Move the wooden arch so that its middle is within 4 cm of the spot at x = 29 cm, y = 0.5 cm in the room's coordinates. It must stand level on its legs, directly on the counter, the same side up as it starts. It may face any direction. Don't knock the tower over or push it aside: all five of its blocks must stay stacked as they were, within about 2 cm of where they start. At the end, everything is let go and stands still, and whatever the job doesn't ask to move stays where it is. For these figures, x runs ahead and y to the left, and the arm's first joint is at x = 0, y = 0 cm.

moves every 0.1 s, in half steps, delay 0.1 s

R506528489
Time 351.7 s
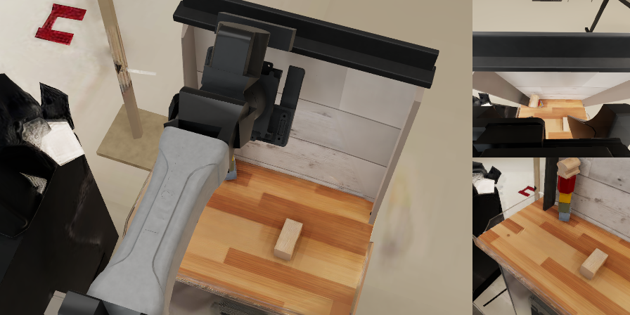C558 R506686382524568569595499468074

R512554479
R513564475497500501500
R512578470495500502500
R512578477497498503500
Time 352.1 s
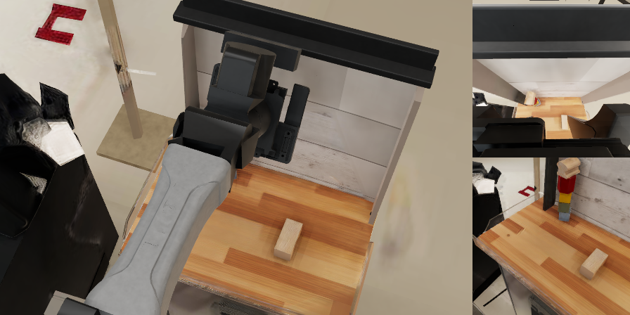C558 R508692378526568568594499466074

R513578475
R514580473497496501500
R513580475497496501500
R512576477
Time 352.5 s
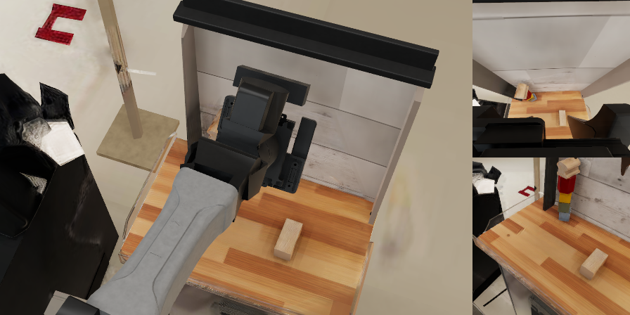C558 R510703374526570566593500464074

R513580475
R513580475499496502500
R510576476
R512576479
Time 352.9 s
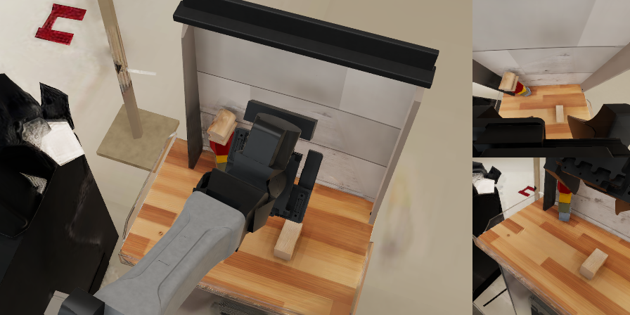C558 R513716368526572564593500463074

R512572479502496501500
R509570480
R505558485
R504552489499494502500
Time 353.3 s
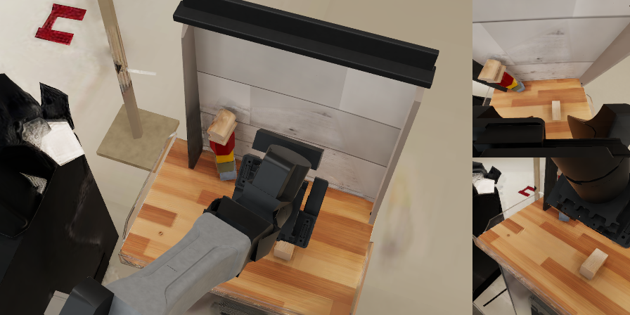C558 R516726364526572564592500462074

R501544490499494502500
R501542490497494501500
R496540488497494501500
R494540487497494503500
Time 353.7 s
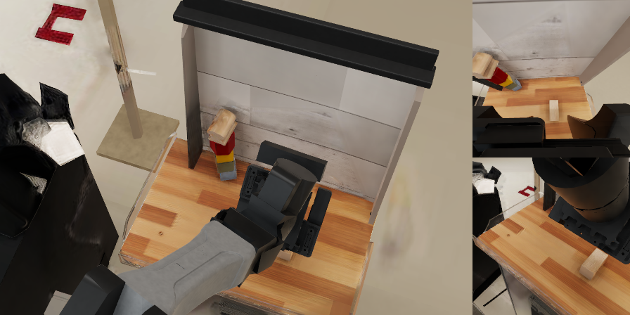C558 R518731363526571565593500462074

R495538485497496503500
R495538485497496503500
R493538485497496503500
R492534487496496505500
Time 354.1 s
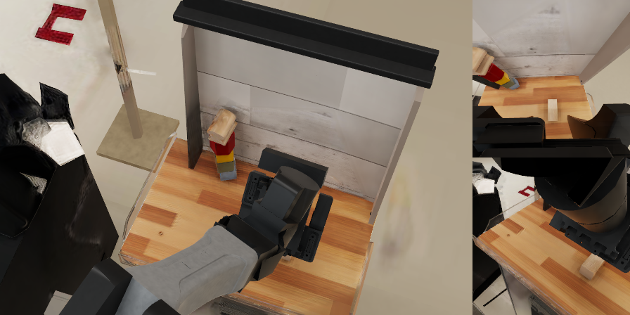C558 R518733362527571566593500463074

R489530490496496505500
R488524492496496505500
R489522490496496505500
R487524489494496504500
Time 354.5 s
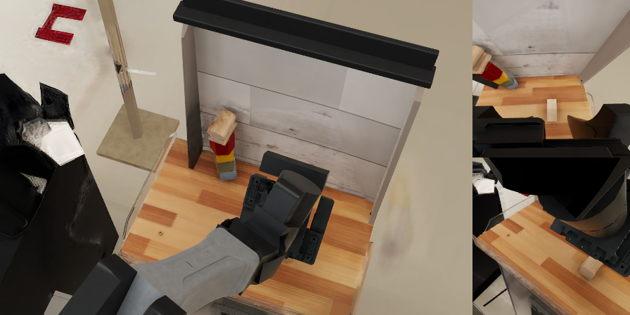C558 R519734362526570566593500463074

R487524489494496504500
R487522489494498504500
R492514493
R497504497
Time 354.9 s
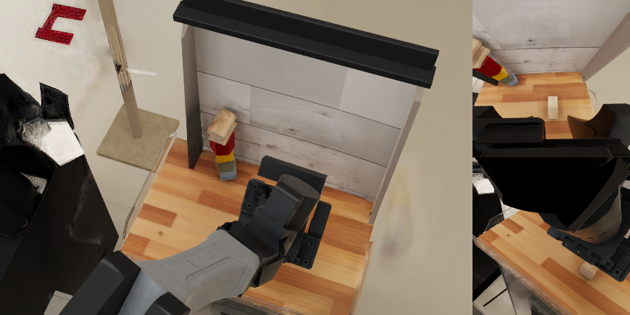C558 R518737360525572565593501464074

hold
hold
R508516513
R515532524
R517530525
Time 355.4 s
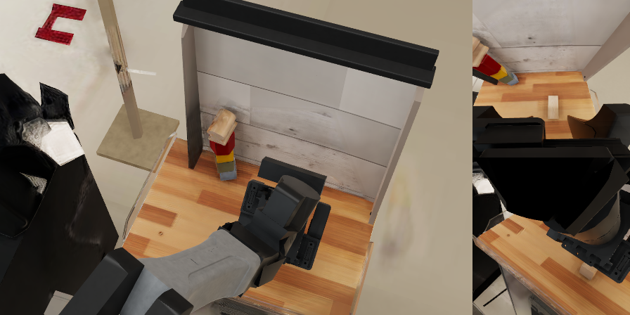C558 R518739361524573564593501464074

R519524526503504497491
R520514526509504493491
R519518526508504494500
R515520518506504496500
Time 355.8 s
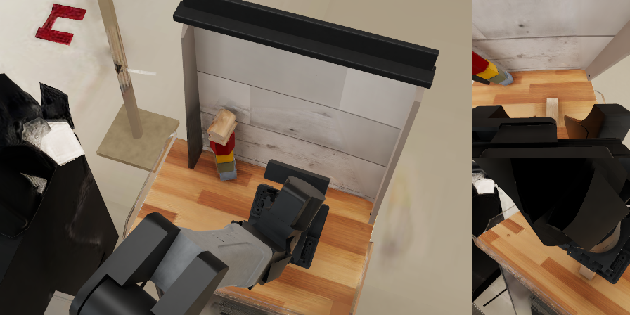C558 R519745363523574563593502464063

R513512517504504495500
R512508515506504496494
R511508512504504495494
R508512507503506497500
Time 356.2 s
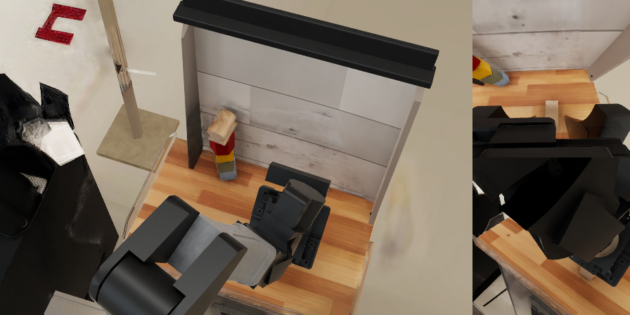C558 R520748364523573564593501464059

R506514506
R506510506
R506504506
R506498506
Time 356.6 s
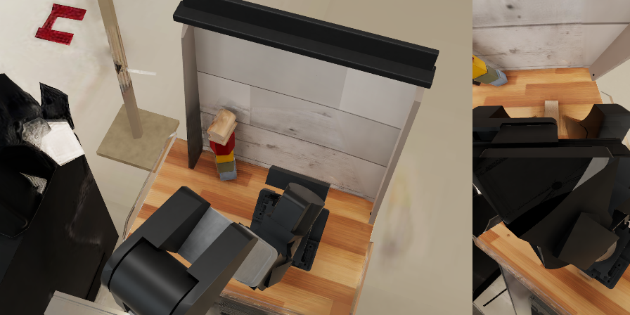C558 R520751365524573564593501464059

R505498504
R504498501
hold
hold
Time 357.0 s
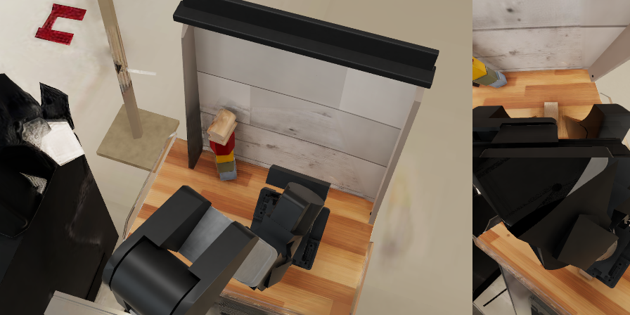C558 R521751365525572565593501463059

hold
hold
R500500500500500500460
R500500500500500500460
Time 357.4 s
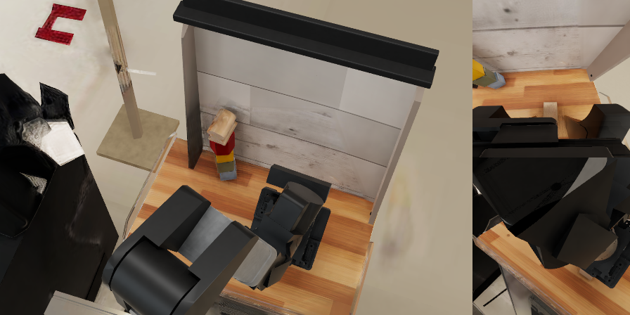C558 R521751365526572564592501462053

R500500500500498500460
R500500500500498500474
R500500500500498500475
R500500500500498500475
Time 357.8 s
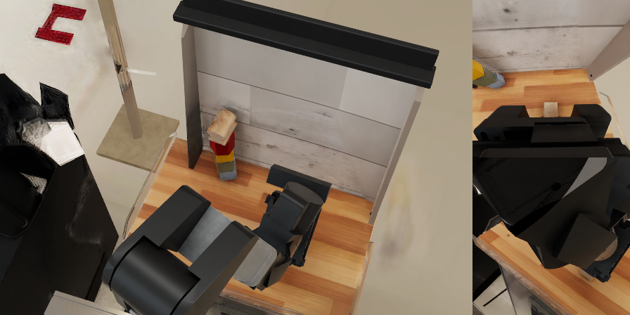C558 R521751365526572564592501462026

R500500500500498500475
R493480495
R486462491
R472444490
R461438491
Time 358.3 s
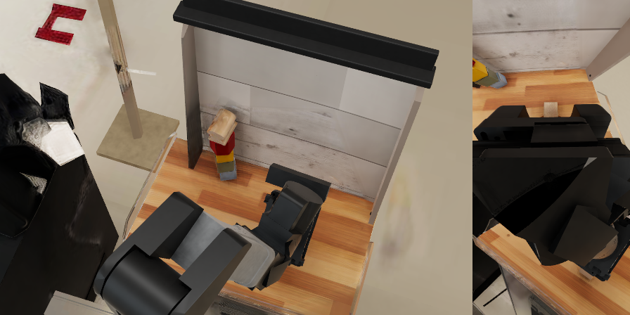C558 R521747365526572565593500462026

R465462490
R478488484492504506490
R491504484491506507490
R498502489494506504490
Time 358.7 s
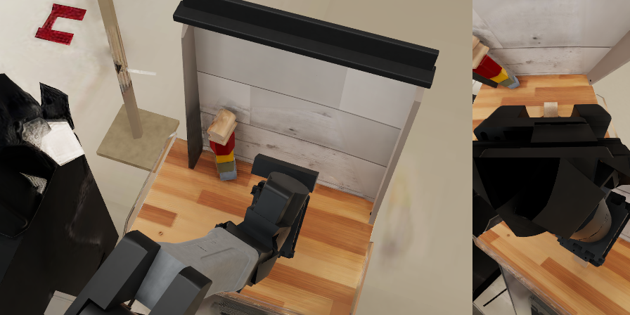C558 R516741365525571566593500464026

R501496496
R503494499
R504494501
R503492503
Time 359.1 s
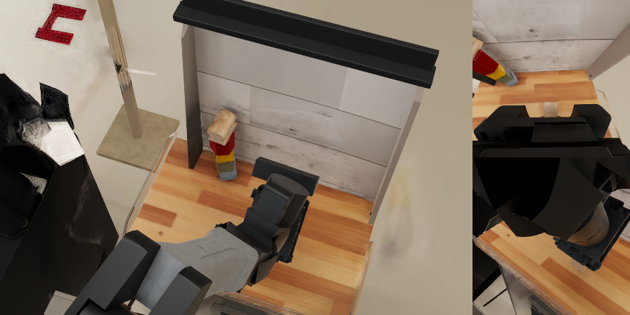C558 R516742363525573564593501463026

R504490506
R504490508
R504492508
R501496504
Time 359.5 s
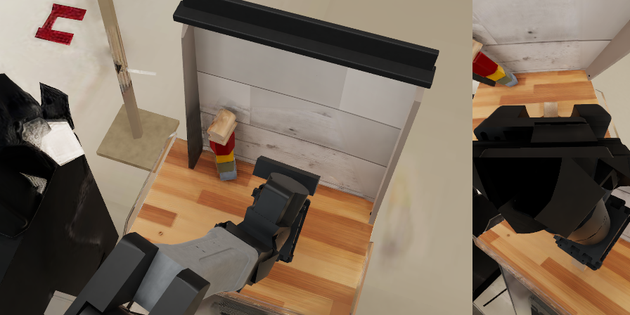C558 R516742363526573564592501462026

hold
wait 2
R474502514
R449502525
R445502525
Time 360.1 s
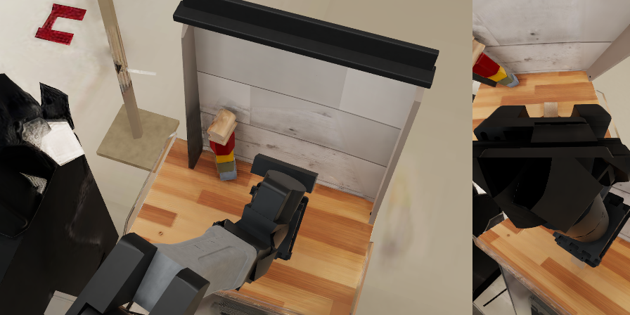C558 R514741365525572564593500463025

R458516517
R476530508500510500490
R480538503498510499490
R479544499497508501490
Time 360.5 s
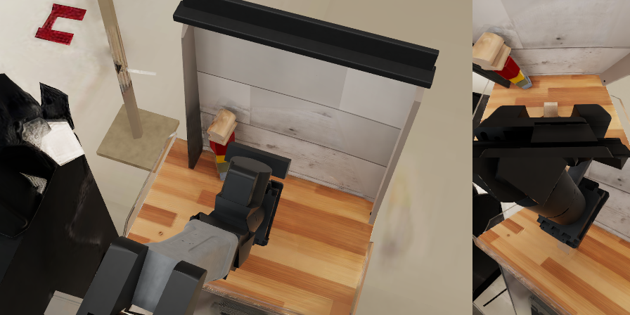C558 R506741370524571566594501465025

R484538497497508501490
R493528495500506500490
R498526495
R498528493
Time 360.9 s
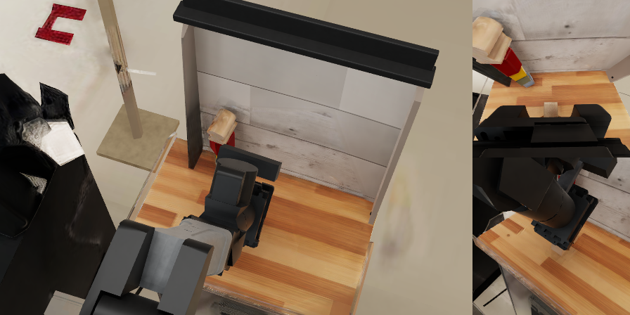C558 R503745371525572565593501464025

R497532490
R496534488
R498534489
R497528490
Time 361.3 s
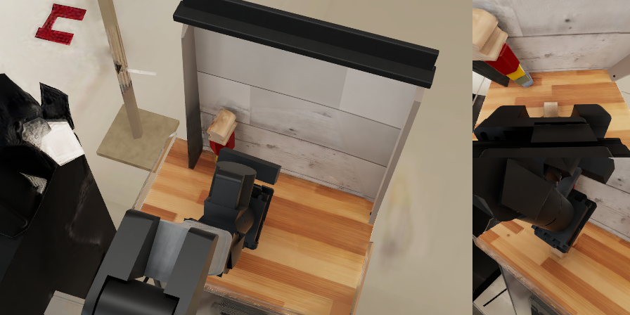C558 R503748371525572565593501463025

R497522490
R497516490
R498514489
R496516486
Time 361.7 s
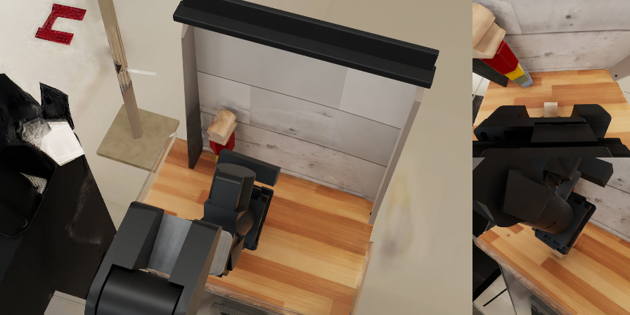C558 R503749372526571566593501463025

R496516486
R499510491
R501504498
hold
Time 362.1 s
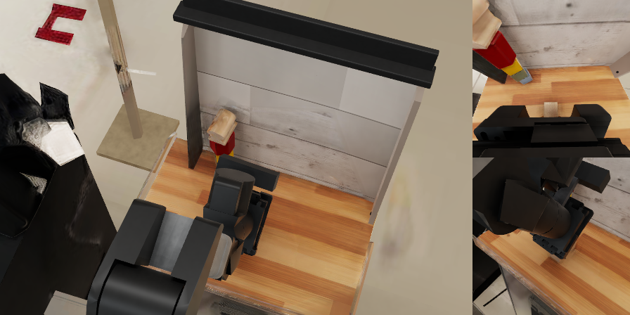C558 R503751370526572564593500463025

hold
hold
R501500498498500499523
R501500498498500499523
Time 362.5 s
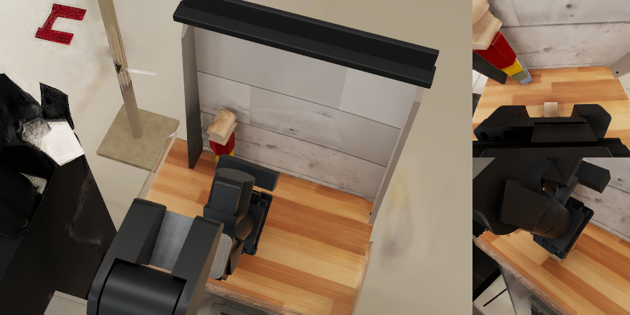C558 R503751370526572565593500463026

R501502498498500499522
hold
hold
hold
